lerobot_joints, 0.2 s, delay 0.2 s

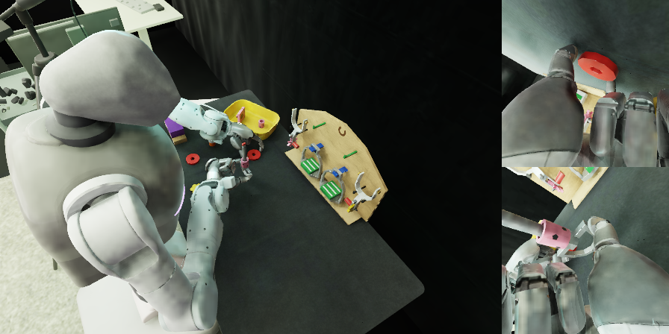R joints 20 -26 32 104 96 1 9, 407 38 99, 100 1 -7, 0 -100 -9, 65, tips -58 -60 202, -56 -139 201, -27 -79 96, -7 -82 91, 12 -87 82. L joints 56 -45 9 78 -90 -11 -13, 508 148 8, 11 -46 -88, 98 22 0, 67, tips -59 57 197, -59 136 198, -26 79 97, -7 82 92, 11 86 82. Camera 86 -554 926, 32 54 -78, 86 -51 0
{"right_j1.pos": 19.8, "right_j2.pos": -26.2, "right_j3.pos": 32.5, "right_j4.pos": 103.7, "right_j5.pos": 96.2, "right_j6.pos": 1.1, "right_j7.pos": 9.4, "right_grip.pos": 68, "right_thumb_x.pos": -57.6, "right_thumb_y.pos": -59.8, "right_thumb_z.pos": 201.7, "right_index_x.pos": -56.3, "right_index_y.pos": -138.6, "right_index_z.pos": 201.2, "right_middle_x.pos": -27.1, "right_middle_y.pos": -78.7, "right_middle_z.pos": 95.9, "right_ring_x.pos": -6.7, "right_ring_y.pos": -81.8, "right_ring_z.pos": 91.4, "right_little_x.pos": 12.4, "right_little_y.pos": -87.0, "right_little_z.pos": 82.2, "left_j1.pos": 56.5, "left_j2.pos": -45.4, "left_j3.pos": 8.6, "left_j4.pos": 78.4, "left_j5.pos": -89.7, "left_j6.pos": -10.9, "left_j7.pos": -13.0, "left_grip.pos": 70, "left_thumb_x.pos": -58.9, "left_thumb_y.pos": 56.8, "left_thumb_z.pos": 197.2, "left_index_x.pos": -58.5, "left_index_y.pos": 136.2, "left_index_z.pos": 197.7, "left_middle_x.pos": -26.5, "left_middle_y.pos": 78.7, "left_middle_z.pos": 96.6, "left_ring_x.pos": -7.0, "left_ring_y.pos": 81.6, "left_ring_z.pos": 91.8, "left_little_x.pos": 11.4, "left_little_y.pos": 86.0, "left_little_z.pos": 82.2}

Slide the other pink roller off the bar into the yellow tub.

{"right_j1.pos": 19.8, "right_j2.pos": -26.2, "right_j3.pos": 32.5, "right_j4.pos": 103.7, "right_j5.pos": 96.2, "right_j6.pos": 1.1, "right_j7.pos": 9.4, "right_grip.pos": 22, "right_thumb_x.pos": -57.7, "right_thumb_y.pos": -59.4, "right_thumb_z.pos": 201.7, "right_index_x.pos": -56.1, "right_index_y.pos": -138.1, "right_index_z.pos": 201.2, "right_middle_x.pos": -27.1, "right_middle_y.pos": -78.7, "right_middle_z.pos": 95.9, "right_ring_x.pos": -6.7, "right_ring_y.pos": -81.8, "right_ring_z.pos": 91.4, "right_little_x.pos": 12.4, "right_little_y.pos": -87.0, "right_little_z.pos": 82.2, "left_j1.pos": 61.7, "left_j2.pos": -51.4, "left_j3.pos": 8.4, "left_j4.pos": 89.5, "left_j5.pos": -91.1, "left_j6.pos": -2.3, "left_j7.pos": -8.5, "left_grip.pos": 73, "left_thumb_x.pos": -58.9, "left_thumb_y.pos": 56.8, "left_thumb_z.pos": 197.2, "left_index_x.pos": -58.3, "left_index_y.pos": 135.6, "left_index_z.pos": 197.7, "left_middle_x.pos": -26.4, "left_middle_y.pos": 78.6, "left_middle_z.pos": 96.7, "left_ring_x.pos": -7.0, "left_ring_y.pos": 81.6, "left_ring_z.pos": 91.8, "left_little_x.pos": 11.3, "left_little_y.pos": 86.1, "left_little_z.pos": 82.1}
